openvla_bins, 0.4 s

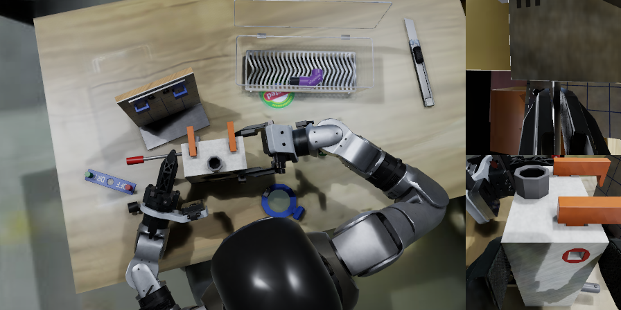R 8 0 830, -96 17 23, -13 -98 17, 60. L -106 3 824, 25 -96 -9, -4 -10 99, 6. Camera 931, 0 -17 -99

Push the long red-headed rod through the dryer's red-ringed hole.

128 128 128 128 128 127 58 128 128 128 128 128 128 0
